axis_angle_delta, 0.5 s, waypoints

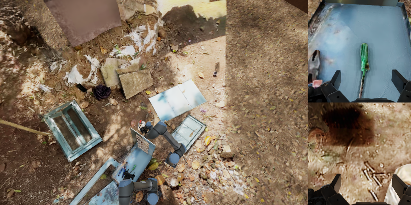R 580 -379 81, 16 36 -92, 92 -39 0, 87. L 403 168 174, 8 -65 -75, -100 -8 -4, 87. Camera 129 15 2518, 22 -35 -91, -85 -53 0

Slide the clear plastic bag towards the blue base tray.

right position: -1.2 -0.1 -3.4; rotation: -0.79 0.47 -0.40 2.6; gripper: 8.8
left rotation: 0.10 0.89 0.45 0.1; gripper: 8.8
